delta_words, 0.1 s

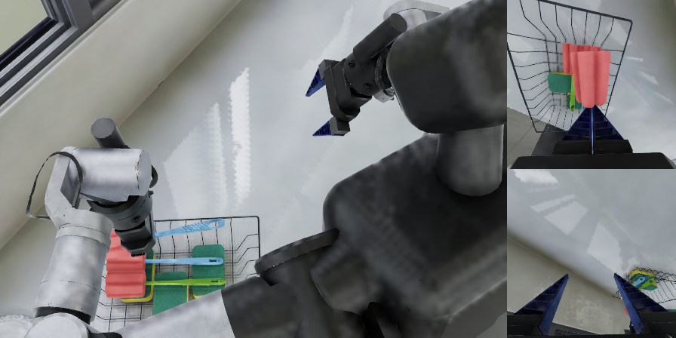R 124 866 669, -40 90 16, 13 23 -97, 90. L -198 908 410, 1 100 8, -19 -8 98, 4. Camera 1070, 0 85 52, 100 0 0

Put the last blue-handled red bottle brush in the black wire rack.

R right 0 tipaway 0 open 1 L left 6 down 10 near 68 tipnear 3 cw 3 tipright 1 close 4
